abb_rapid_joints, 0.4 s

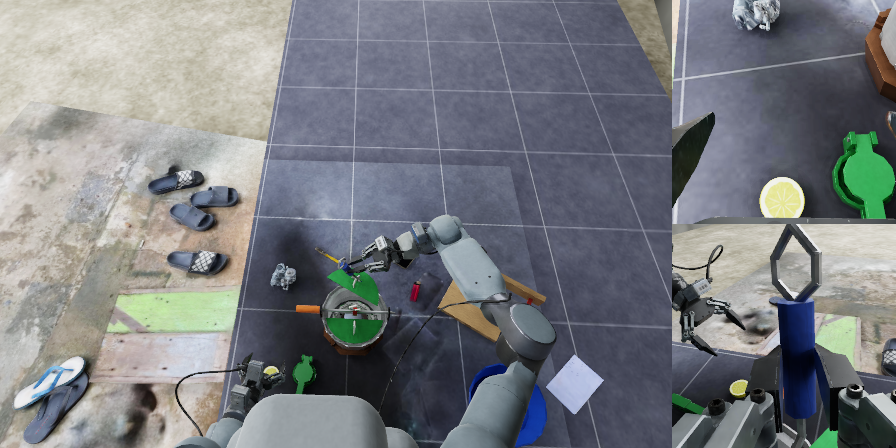R joints 2 56 -50 52 60 17 -85, 500 -32 413, -28 92 -27, 96 30 0, 20. L joints 115 -75 -30 -122 -9 17 1, 285 205 208, 77 -14 -62, -17 -98 0, 101. Camera 73 -28 1434, 49 3 -87, 4 -100 -1
T_ROB_R: MoveAbsJ [1.6,55.7,-49.9,51.9,60.3,16.8,-85.2], vmax, fine, tool0;
T_ROB_R: g_MoveTo 19.9;
T_ROB_L: MoveAbsJ [115.0,-74.7,-29.6,-122.1,-8.6,16.5,0.9], vmax, fine, tool0;
T_ROB_L: g_MoveTo 101.4;

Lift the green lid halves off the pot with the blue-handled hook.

T_ROB_R: MoveAbsJ [1.6,55.7,-49.9,51.9,60.4,16.7,-85.2], vmax, fine, tool0;
T_ROB_R: g_MoveTo 0.0;
